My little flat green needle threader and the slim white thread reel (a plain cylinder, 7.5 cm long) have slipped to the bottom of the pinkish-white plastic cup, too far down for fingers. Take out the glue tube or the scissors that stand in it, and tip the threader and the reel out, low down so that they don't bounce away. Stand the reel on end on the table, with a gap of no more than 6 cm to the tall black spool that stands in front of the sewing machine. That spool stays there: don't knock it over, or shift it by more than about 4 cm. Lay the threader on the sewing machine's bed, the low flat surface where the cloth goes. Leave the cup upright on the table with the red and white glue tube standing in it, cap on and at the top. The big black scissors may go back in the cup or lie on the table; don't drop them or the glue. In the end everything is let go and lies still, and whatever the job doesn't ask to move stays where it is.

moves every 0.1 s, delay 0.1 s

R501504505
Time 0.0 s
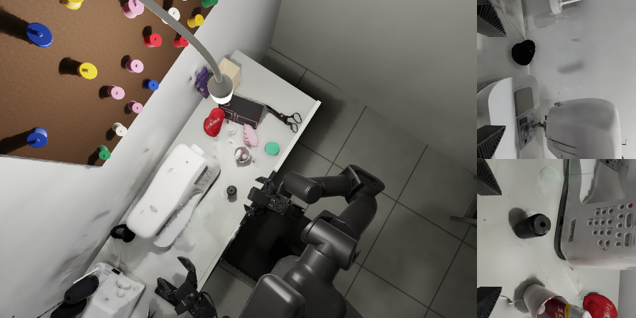C584 R511751246450583523544502590108e615719240 L423749174431526567570503571109e531725073

R502508509500501501500
R503508510
R503508509500503501494e508498491
R503509511501503501494e508497491
R504510511501502500495
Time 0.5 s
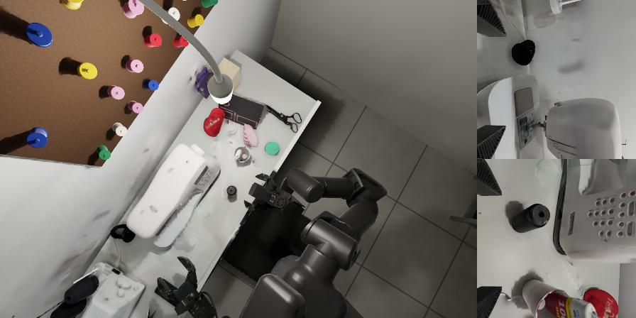C584 R512754250449582525546502589106e617720236 L423749174431526567570503571109e531725073

R504510511
R504510511500502501500
R504509512
R504509511500503501500
R503510512501503501495
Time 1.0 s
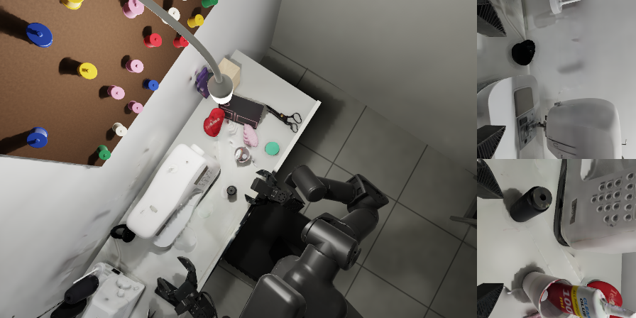C584 R514759256448581528549502587102e619721229 L423749174431526567570503571109e531725073

R503510510500502501495e509492495
R503510511e513487501
R506511511501502500500
R505510511
R504510509500502501500e507493497
